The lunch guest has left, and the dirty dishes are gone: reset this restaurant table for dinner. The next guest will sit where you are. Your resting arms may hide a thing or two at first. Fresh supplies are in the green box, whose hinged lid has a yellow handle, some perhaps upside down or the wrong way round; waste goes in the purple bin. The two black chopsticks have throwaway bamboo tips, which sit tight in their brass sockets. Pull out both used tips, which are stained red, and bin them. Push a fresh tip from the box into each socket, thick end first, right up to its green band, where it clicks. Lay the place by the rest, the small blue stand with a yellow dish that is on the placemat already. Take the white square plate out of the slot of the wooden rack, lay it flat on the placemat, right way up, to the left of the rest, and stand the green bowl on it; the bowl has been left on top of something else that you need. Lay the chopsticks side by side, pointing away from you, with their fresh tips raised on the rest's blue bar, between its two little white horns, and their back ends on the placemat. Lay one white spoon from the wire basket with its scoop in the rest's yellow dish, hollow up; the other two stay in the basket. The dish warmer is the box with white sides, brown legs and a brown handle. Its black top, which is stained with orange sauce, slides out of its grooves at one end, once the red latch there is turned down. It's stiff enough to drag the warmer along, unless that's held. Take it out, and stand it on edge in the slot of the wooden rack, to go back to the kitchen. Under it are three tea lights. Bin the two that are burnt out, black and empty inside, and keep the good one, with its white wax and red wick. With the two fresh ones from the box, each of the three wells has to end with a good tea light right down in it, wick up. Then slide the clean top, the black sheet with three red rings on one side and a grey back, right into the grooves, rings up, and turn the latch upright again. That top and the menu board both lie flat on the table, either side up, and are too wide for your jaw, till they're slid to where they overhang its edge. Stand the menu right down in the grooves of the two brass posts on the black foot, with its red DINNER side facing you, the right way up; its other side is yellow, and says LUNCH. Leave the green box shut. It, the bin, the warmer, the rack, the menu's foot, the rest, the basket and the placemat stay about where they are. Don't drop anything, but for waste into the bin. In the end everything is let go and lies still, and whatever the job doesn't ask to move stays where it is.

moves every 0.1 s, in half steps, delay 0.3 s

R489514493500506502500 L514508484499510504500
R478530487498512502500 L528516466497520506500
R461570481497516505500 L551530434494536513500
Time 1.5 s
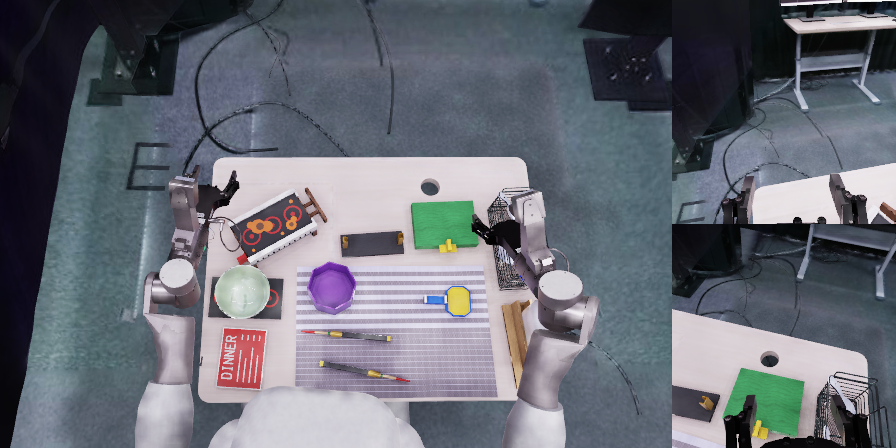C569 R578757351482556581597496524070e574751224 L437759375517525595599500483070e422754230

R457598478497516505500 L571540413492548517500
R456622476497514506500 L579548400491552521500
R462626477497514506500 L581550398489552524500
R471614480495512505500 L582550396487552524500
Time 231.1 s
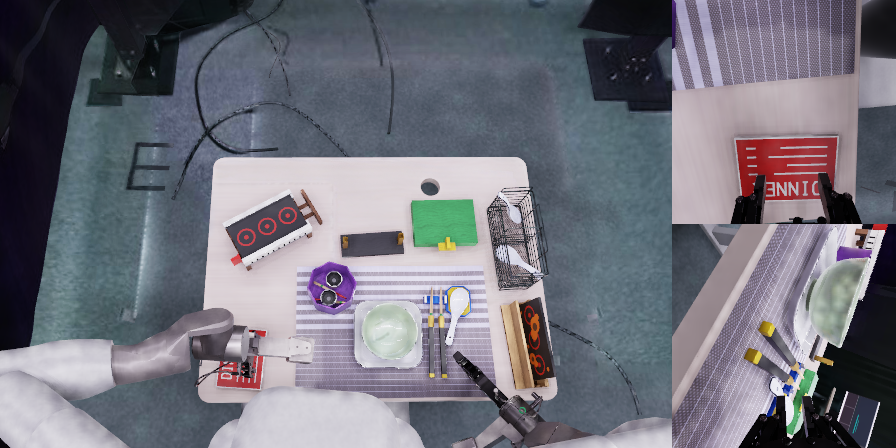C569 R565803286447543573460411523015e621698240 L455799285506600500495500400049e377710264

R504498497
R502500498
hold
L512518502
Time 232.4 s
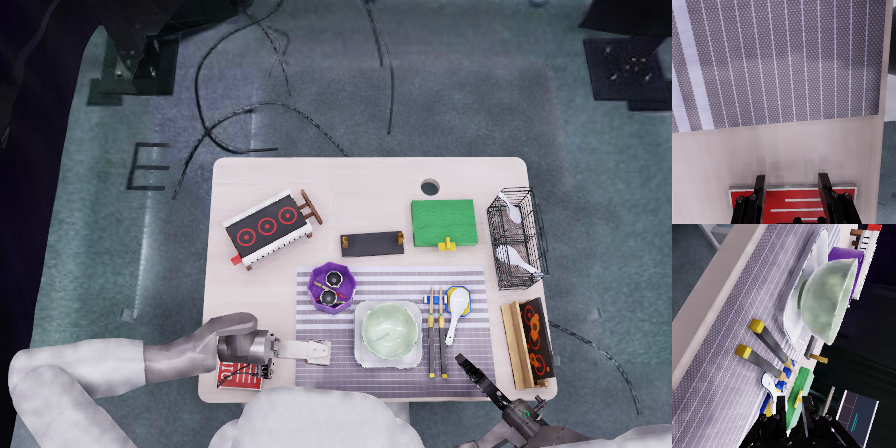C569 R565801285447543573460411524015e622695239 L463814286507600500495500400049e385721267

L486502500500498500500
L470502500
L454500500500496502500
L446500501500496502500
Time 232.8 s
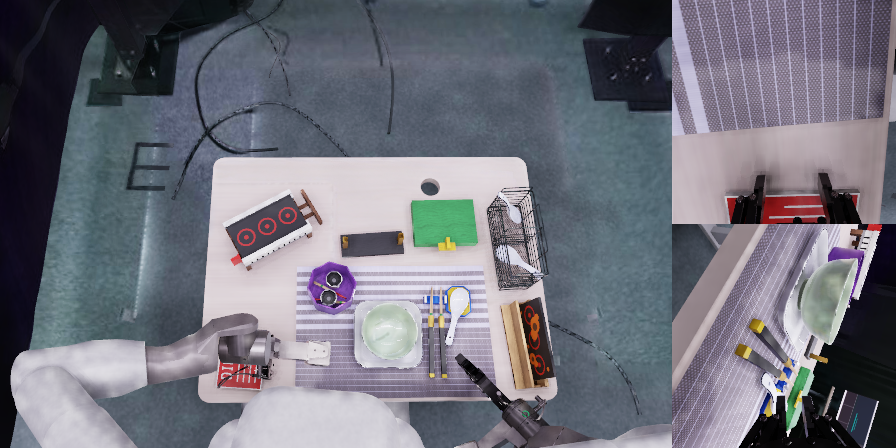C569 R565801285447543573460411524015e622695239 L462815286507600500495500400049e384721266

L442500502500494500500
L440500502500494500500
L446498501500494500500
L452498501
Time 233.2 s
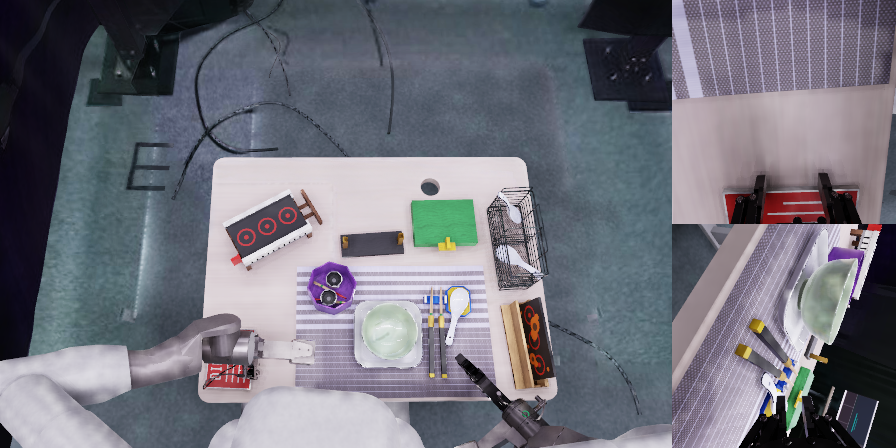C569 R565801285447543573460411524015e622695239 L451816286506600500498500400049e378716261

L466500503
L476500501500496502500
L488500502
hold
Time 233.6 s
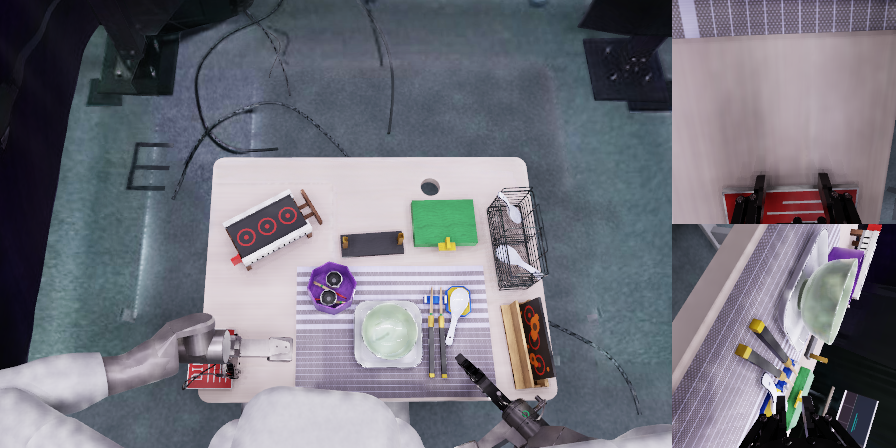C569 R565801285447543573460411524015e622695239 L443815286507600500500500400049e374712257

hold
hold
L510484499
L518468500
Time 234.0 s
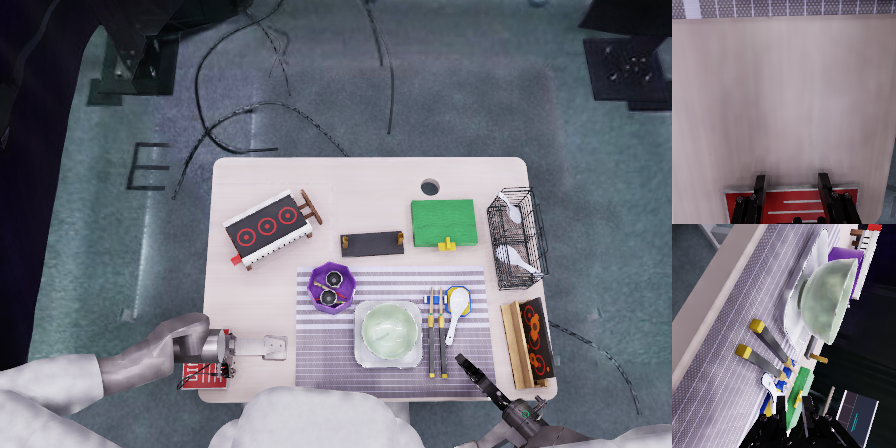C569 R565801285447543573460411524015e622695239 L442815286506600500502500400049e373710256

L506440503499492492500
L489420506498482488500
L467442511497462480500
L465474507492448471500
L458494502483446466500
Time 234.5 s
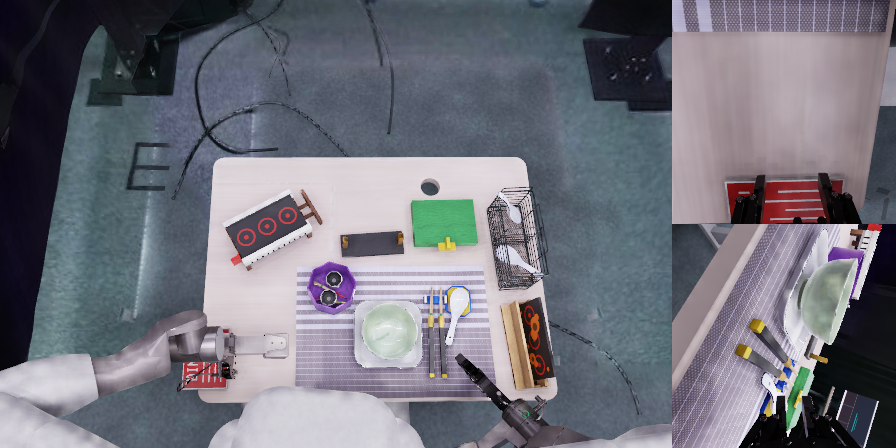C569 R565801285447543573460411524015e622695239 L442805285510600499509498400049e370706252

L460500500479448463500
L460504502479450463500
L461506497477452463500
L460506491474452461500
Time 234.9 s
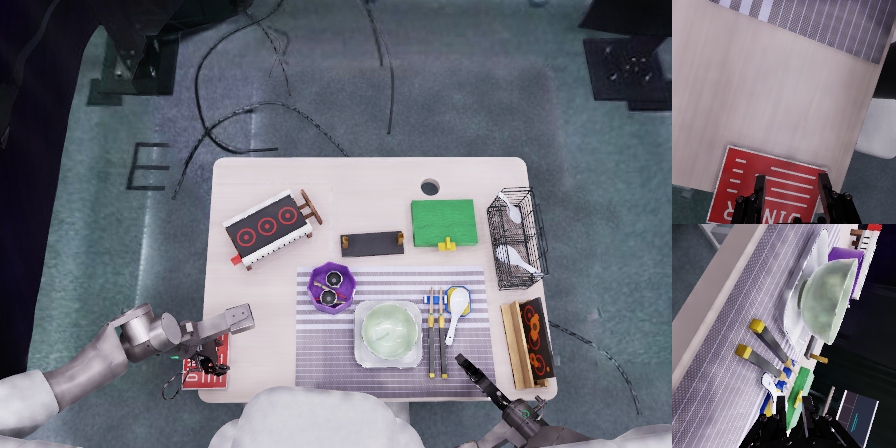C569 R565801285447543573460411524015e622695239 L438801285537593496541480411049e364697240

L458508490476452461500
L451512481476452461500
L448514475479450463500
L442516472483448464500
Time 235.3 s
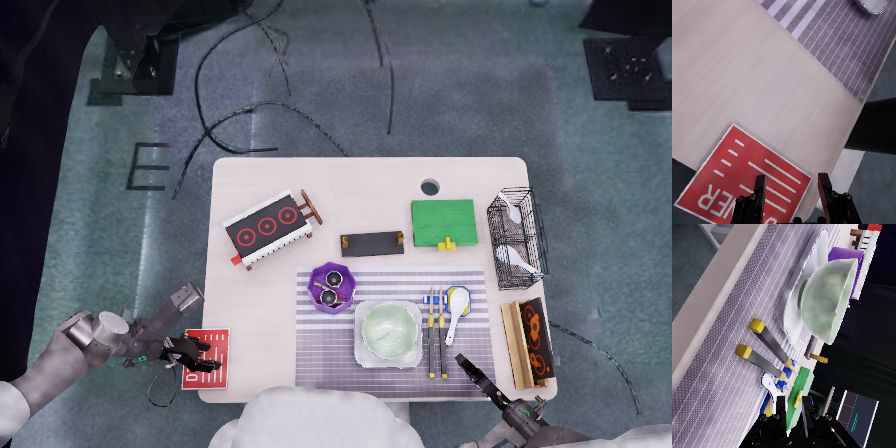C569 R565801285447543573460411524015e622695239 L431800285568573501558447438049e363691234

L439516466485446466500
L437518466487444467500
L441518468490444469500
L447520467492442471490
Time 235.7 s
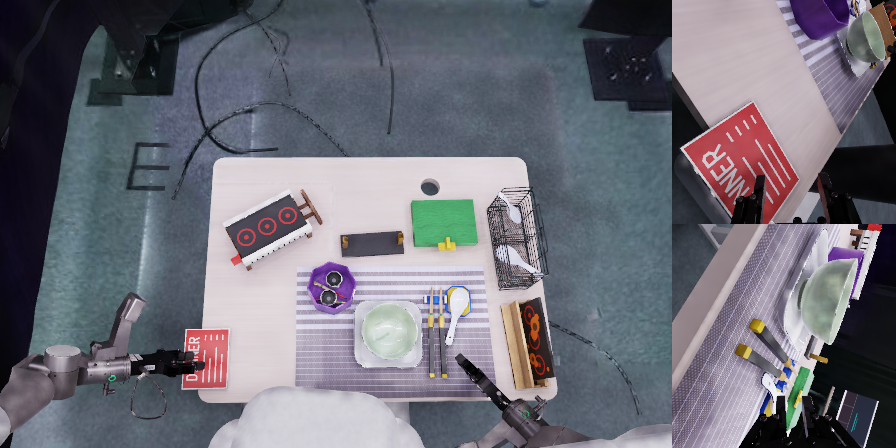C569 R565801285447543573460411524015e622695239 L423801282581554521558427464049e363691232

L449518469494442471490
L469536478493452477493
L487552492494462483500
L508544503498482488500
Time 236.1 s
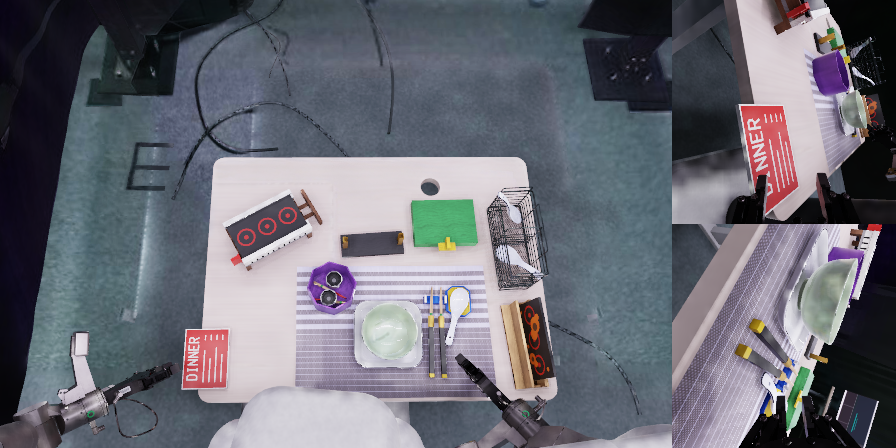C569 R565801285447543573460411524015e622695239 L411802279576536555548413491041e364697231

L517538506
L512524511
L509514509
L505506505e503508492
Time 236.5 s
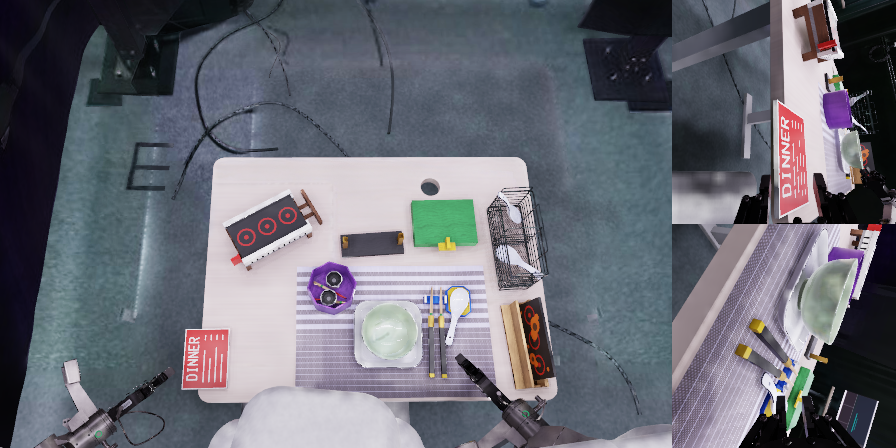C569 R565801285447543573460411524015e622695239 L410811279569532565542409501040e366706230

L505502503e501504490
hold
hold
hold
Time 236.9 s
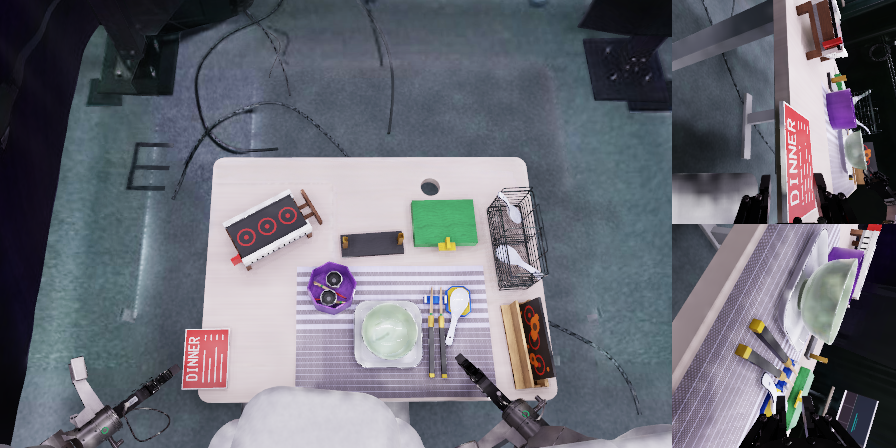C569 R565801285447543573460411524015e622695239 L411812281569532565542409501040e367709230

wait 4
L512506511500498500490
L523512521500498500490
L537512531500498500494
L542514539
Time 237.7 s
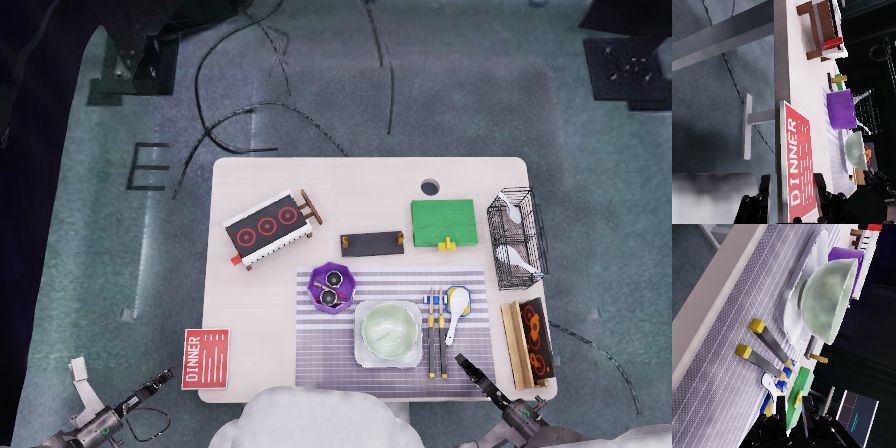C569 R565801285447543573460411524015e622695239 L412813280568533565542409501036e368710229

L534490528502498498490
L522466515504498497490
L511460507502500500484
L507462505500500500489
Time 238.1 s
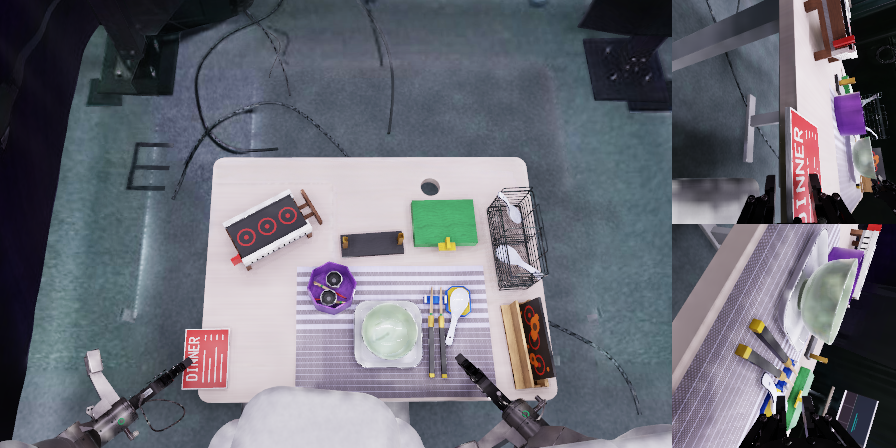C569 R565801285447543573460411524015e622695239 L419815286568533566542409502027e368711230

L505470503502500500494
L503478504
L503490504
L500496502
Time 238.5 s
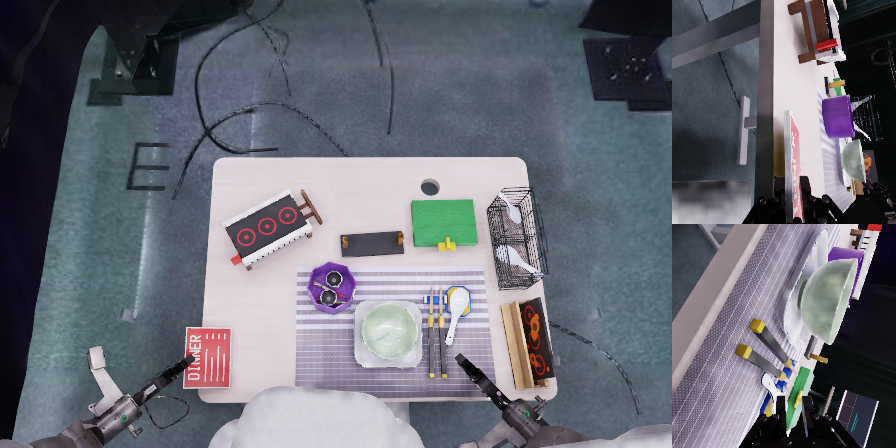C569 R565801285447543573460411524015e622695239 L421809286567532566542409502012e366707230

L500496502500500500487
L500496502500500500487
L498498502500500500494
L498500502500500500494
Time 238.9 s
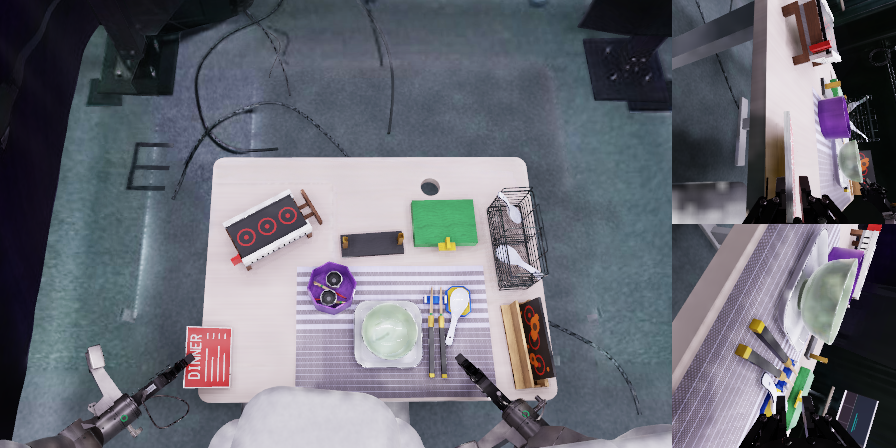C569 R565801285447543573460411524015e622695239 L421808286567532566542409502006e366706230

L498500502500500500494
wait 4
L498478502
L498456500
L516432516505514509494
L535422532510528517494
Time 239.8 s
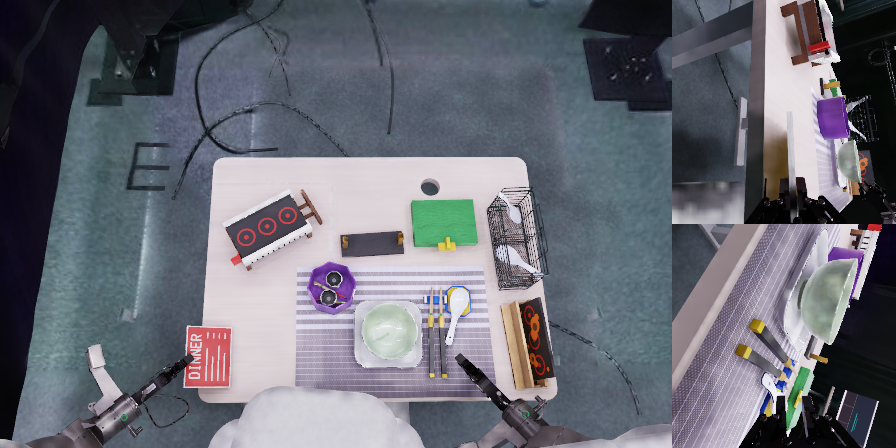C569 R565801285447543573460411524015e622695239 L421807287568532566542409502006e365703230

L550430556518542526494
L559450564521550531494
L563452574524552531494
L565452574525554533494
